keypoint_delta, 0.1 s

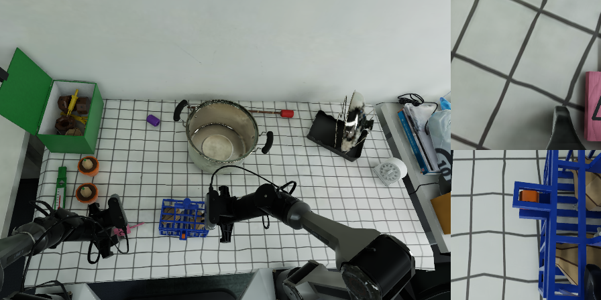R 71 777 192, -58 81 -2, -3 -1 100, 9. L -172 849 166, 36 92 16, 42 0 -91, 45. Camera 864, 14 88 46, 99 -16 0

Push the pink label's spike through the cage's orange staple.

R499513496502501501501501492 L502500498499500504504500497
